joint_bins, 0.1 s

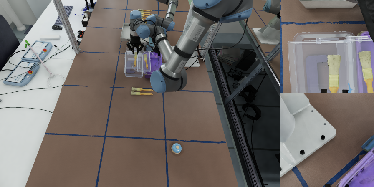R joints 18 -49 89 -72 123 -58, 215 41 58, -33 28 -90, 64 77 0, 22. L joints -36 -127 -105 -79 -113 28, 431 151 157, 0 0 -100, -100 4 0, 28. Camera 380 1118 1009, 0 -56 -83, -100 -3 2

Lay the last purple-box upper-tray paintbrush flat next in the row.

128 128 128 128 128 128 0 129 129 131 124 129 127 81
